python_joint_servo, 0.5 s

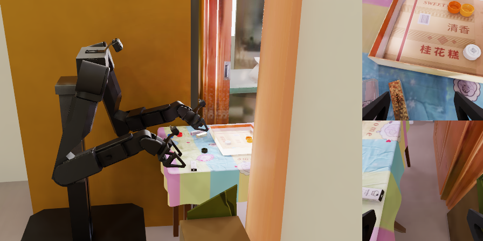R joints 18 11 -8 -128 -14 0 55, 332 -265 102, 83 1 -56, 1 -100 0, 99. L joints 16 -4 -23 96 0 33 -63, 500 163 69, 74 13 -66, 19 -98 3, 71. Camera 150 -1693 791, 12 93 -34, 99 -13 0
right.servo_j([0.308, 0.195, -0.146, -2.229, -0.239, -0.005, 0.962])
right.gripper.move(0.099)
left.servo_j([0.275, -0.075, -0.395, 1.673, -0.008, 0.580, -1.094])
left.gripper.move(0.071)

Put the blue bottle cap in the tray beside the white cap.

left.servo_j([0.140, -0.102, -0.406, 1.847, -0.105, 0.633, -1.185])
left.gripper.move(0.072)
